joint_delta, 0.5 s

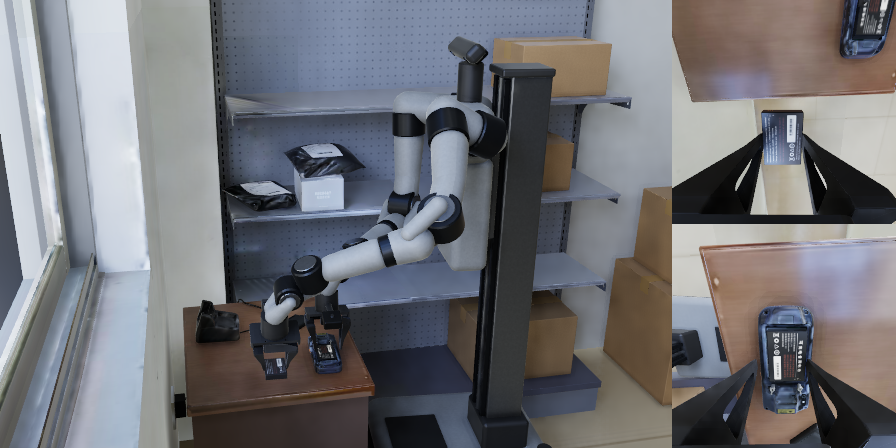R joints 3 -5 -56 -87 -78 52 -77, 342 144 39, 0 18 -98, 100 5 1, 59. L joints -23 49 -27 -80 -21 3 -70, 474 331 106, 1 -21 -98, -100 -5 0, 45. Camera 494 1736 935, -10 -93 -34, -99 11 0

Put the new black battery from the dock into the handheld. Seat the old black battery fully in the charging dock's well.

R551593578323556497530502 L502474461422480595536489
